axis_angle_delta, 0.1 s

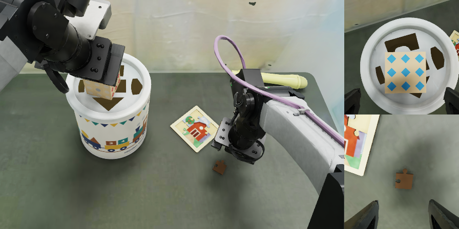R 259 -221 90, 6 -1 -100, -45 -89 -2, 49. L 342 87 305, 47 -13 -87, -27 -96 0, 83. Camera -3 -3 713, 50 -11 -86, -5 -99 10

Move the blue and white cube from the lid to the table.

right position: -0.5 0.4 -1.7; rotation: 0.18 0.51 -0.84 3.7; gripper: 4.8
left position: 0.5 -0.5 -0.5; rotation: 0.16 -0.72 0.68 0.8; gripper: 8.2
